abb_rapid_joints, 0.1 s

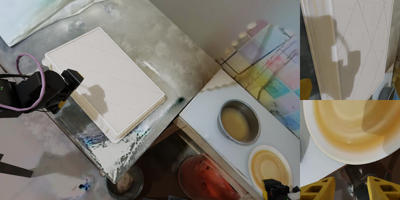R joints -77 87 50 -40 -30 -7, 144 -658 76, 53 -8 -85, -79 -42 -45, 38. L joints -49 79 45 -11 -18 -102, 278 153 129, 67 -31 -68, 57 -37 73, 94. Camera 1 -8 774, 45 -15 -88, 21 -94 27
T_ROB_R: MoveAbsJ [-76.8,86.8,49.9,-40.3,-29.5,-7.1], vmax, fine, tool0;
T_ROB_R: g_MoveTo 37.6;
T_ROB_L: MoveAbsJ [-49.2,79.0,44.7,-11.3,-18.0,-101.5], vmax, fine, tool0;
T_ROB_L: g_MoveTo 94.3;

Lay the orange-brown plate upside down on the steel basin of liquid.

T_ROB_R: MoveAbsJ [-86.9,93.2,50.3,-35.7,-38.1,-0.6], vmax, fine, tool0;
T_ROB_R: g_MoveTo 38.8;
